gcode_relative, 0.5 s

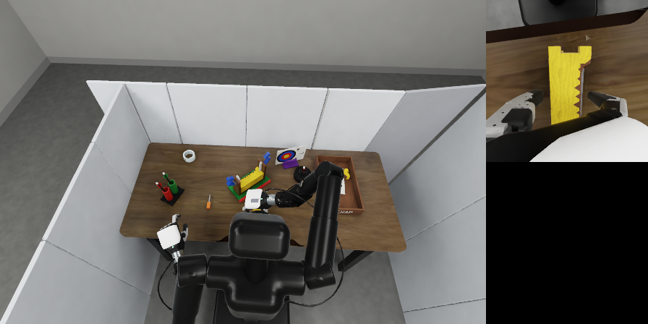R 326 -13 89, -6 1 -100, 17 98 0, 59, tips -5 100 187, -5 178 181, -14 122 115, -33 124 111, -52 127 109. L 263 321 131, 85 -16 -50, 51 44 74, 40, tips 10 112 182, 8 171 178, 17 124 115, 36 124 110, 55 128 108. Camera -186 30 1253, 57 1 -82, 1 -100 -1

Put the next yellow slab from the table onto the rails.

T1 G91 G1 X-1.4 Y-0.1 Z-14.3 A-0.2 B0.3 C0.0 S22.6
T1 M100 (thumb) -0.1 9.3 -1.6
T1 M100 (index) 0.0 -6.1 -1.1
T2 G91 G1 X0.0 Y0.0 Z0.0 A0.0 B0.0 C0.0 S46.2
